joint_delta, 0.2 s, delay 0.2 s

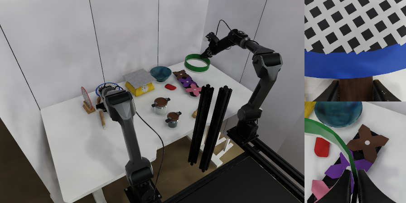R joints -20 85 -75 36 54 -57, 398 -335 232, 64 29 -71, 41 -91 0, 6. L joints -6 116 -80 -9 33 21, 475 230 19, 39 -15 -91, -36 -93 0, 30. Camera -393 497 848, 64 -40 -66, -53 -85 0

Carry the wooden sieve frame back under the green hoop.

R500500500500500500494 L500466459516579480470
